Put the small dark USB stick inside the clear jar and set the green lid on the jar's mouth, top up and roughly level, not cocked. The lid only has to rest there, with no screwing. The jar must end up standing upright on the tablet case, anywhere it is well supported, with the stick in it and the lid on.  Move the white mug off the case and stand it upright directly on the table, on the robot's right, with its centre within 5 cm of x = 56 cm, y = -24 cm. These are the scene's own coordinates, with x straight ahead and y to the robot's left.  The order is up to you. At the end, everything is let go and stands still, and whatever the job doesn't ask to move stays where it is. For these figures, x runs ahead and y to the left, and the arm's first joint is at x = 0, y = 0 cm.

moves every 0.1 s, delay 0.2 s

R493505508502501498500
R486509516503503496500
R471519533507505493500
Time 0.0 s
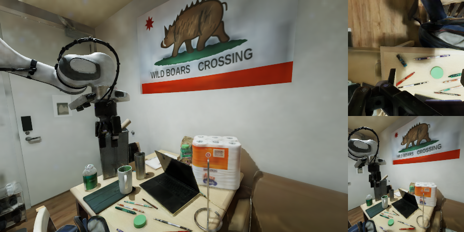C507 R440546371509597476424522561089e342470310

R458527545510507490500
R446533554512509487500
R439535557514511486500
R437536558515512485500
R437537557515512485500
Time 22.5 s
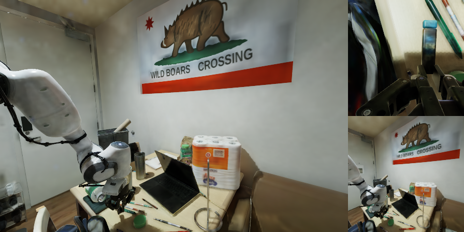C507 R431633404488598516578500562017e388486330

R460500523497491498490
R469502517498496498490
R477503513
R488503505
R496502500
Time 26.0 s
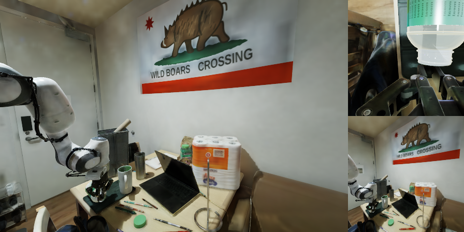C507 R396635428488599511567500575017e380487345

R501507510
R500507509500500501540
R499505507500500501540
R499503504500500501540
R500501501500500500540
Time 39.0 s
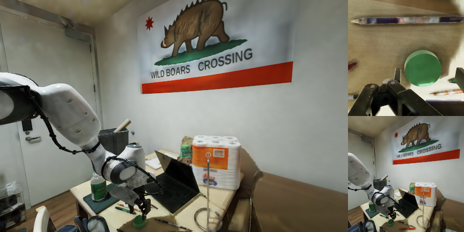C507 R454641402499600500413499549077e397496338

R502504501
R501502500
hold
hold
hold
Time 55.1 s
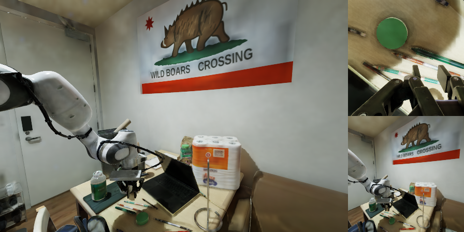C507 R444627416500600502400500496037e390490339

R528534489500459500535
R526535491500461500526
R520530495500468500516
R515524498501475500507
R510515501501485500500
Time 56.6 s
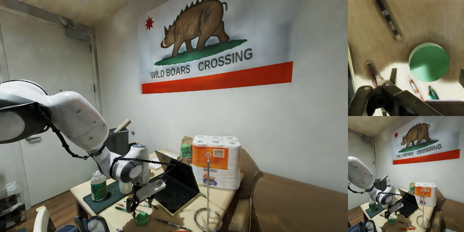C507 R458643409499600500425500433086e404503335

hold
hold
hold
hold
R500504500
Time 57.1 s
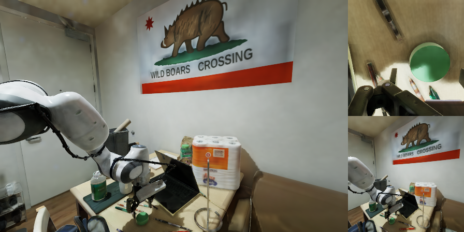C507 R458643409499600501425500433086e405504335

R500509500
R500514500
R501517500
R503518499
R504518499
R504513499
R504508499
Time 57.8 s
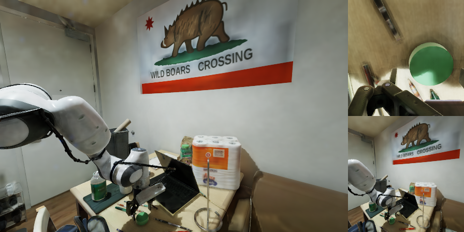C507 R457648409498600502425500434086e406506335

R503504499
R503501499
R503500499
R503500499
R502500499
hold
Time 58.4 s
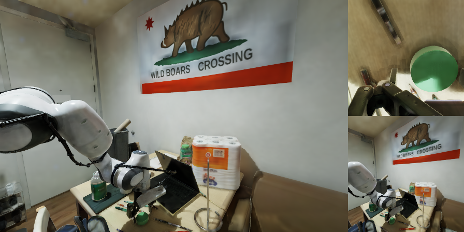C507 R457650409498600502425500434086e408508336

hold
R500499498
R500498498
R500498498
R499498499
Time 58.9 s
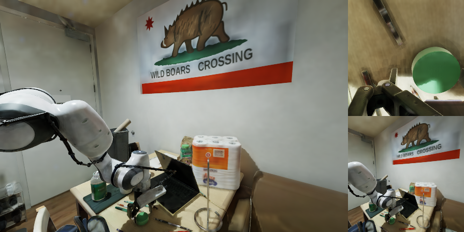C507 R458651409499600501425500434086e407508337

R499498499
R499498499
R499499499
R498499499
R498500499
R498500499
R498500499
R498500499
R498500499
R498500499
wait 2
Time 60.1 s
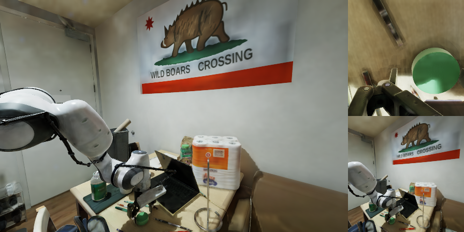C507 R458650409500600501425500434086e407508337

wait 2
R500499498499501500500
R500499495
R499498493
R499498492
R499498493
R500499495
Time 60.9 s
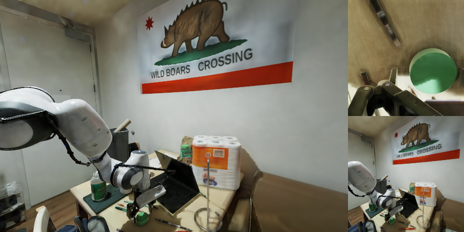C507 R458650408500600500425500434086e407507337

R500499497
R500500498
R500500499500500500460
R501500499500500500460
R501500499500500500460
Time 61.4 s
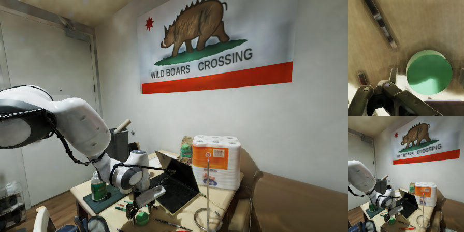C507 R457650407500600500425500434084e406506337

R501500499500500500460
R501500499500500500460
R500501499500500501460
R500501500500500501460
R500501501500500500460
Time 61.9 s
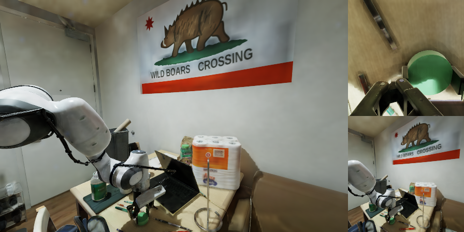C507 R458649407500600500425500434060e406506336

hold
hold
hold
hold
hold
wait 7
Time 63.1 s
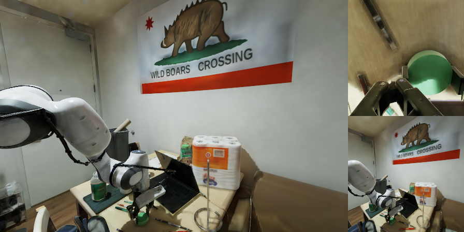C507 R457649407500600500425500434060e406506336

hold
R500495500
R500490500
R500483499
R500475499
R499472498
R497471495
R496478493
R495485491
R495491491
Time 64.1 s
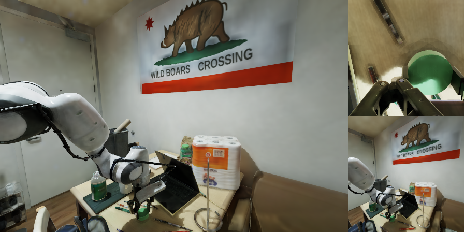C507 R459644409501600500424501435060e404504336

R495493492
R495494493
R496494494
R497494494
R498495496
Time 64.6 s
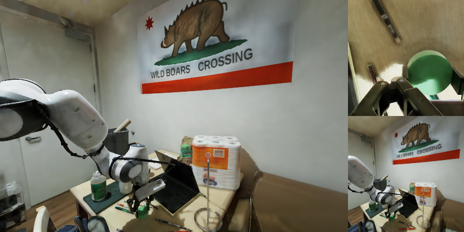C507 R458642408501600500424500435060e403502335

R499497497
R499498499
hold
hold
hold
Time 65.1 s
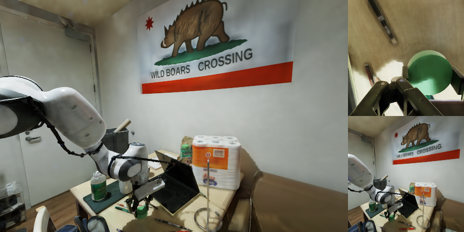C507 R457640406500600500425500434060e402500334

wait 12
R496493502500505500490
R490484504500509500490
R480468506500517500490
R471454506499522500490
R461443506498527499490
R455438505497530499490
